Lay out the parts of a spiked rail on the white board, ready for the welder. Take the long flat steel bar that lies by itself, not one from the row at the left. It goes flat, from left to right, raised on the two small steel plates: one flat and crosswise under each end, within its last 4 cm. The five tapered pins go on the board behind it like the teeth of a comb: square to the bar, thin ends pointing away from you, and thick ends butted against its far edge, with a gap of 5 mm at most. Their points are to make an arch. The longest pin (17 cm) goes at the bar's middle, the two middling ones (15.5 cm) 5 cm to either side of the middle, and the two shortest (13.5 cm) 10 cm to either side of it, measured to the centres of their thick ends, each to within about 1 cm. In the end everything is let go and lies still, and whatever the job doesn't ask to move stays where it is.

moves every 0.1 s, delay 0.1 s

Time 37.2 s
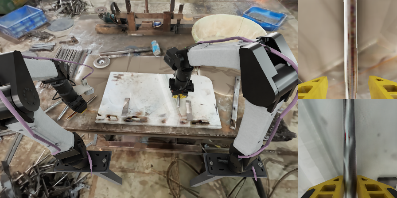C555 R530642352502600499600498494014 L414649345498600500577502437046

R502507495 L503506496
R502507495 L503504496
R502506495 L502502499
R502504497
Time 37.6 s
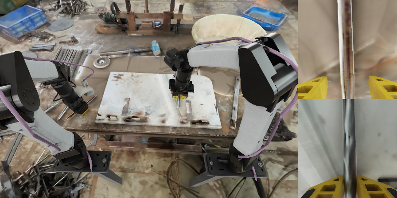C555 R530644352502600498600498494014 L415650344499600499577501437046

hold
hold
hold
hold
R500500500499500500524 L500500499499500500460
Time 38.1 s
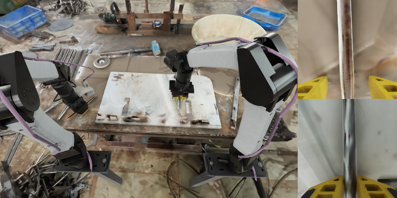C555 R530644351503600497600497494014 L415650344499600500577501437046

R500500500499500500524 L500500499499500500460
R500500500500500500519 L500500499499500500476
L500500499499500500487
L500500499499500500487
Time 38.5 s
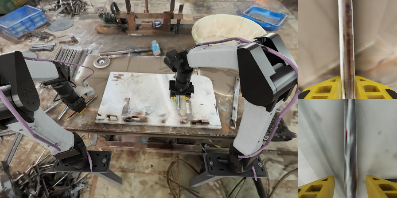C555 R530644351503600497600497495036 L415650344499600500577501437014

L500500499499500500487
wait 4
R498488502503500502500 L499489504505500502490
R497477505506500504500 L498479508510500503490
R496466506510500506500 L496466512516500505490
R495456508513500509500 L495455516521500507490
R499453507512501508517 L500453514517499506490
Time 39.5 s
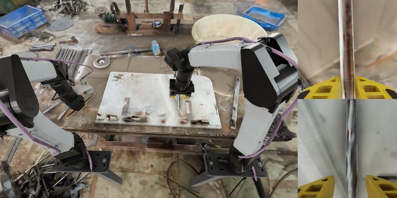C555 R530641352500600501600500495036 L415645345497600506577506437014

R504458503508501505517 L506456510511498504490
R519469498503503502509 L517464509505496502490
R531473495500504500500 L526468510504494501490
R541478493499506500500 L532475510504491501490
